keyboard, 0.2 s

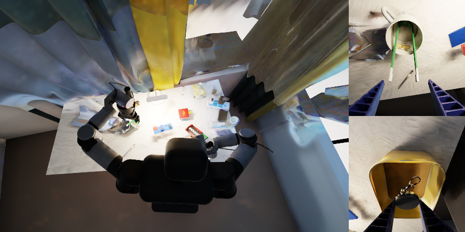R 73 1216 99, -26 97 -3, 13 0 -99, 39. L -299 1112 311, -3 99 -17, 98 0 -17, 75. Camera 1297, 1 95 30, 100 -1 0

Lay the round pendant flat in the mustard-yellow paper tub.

R> x39 L> a3 f1 k1
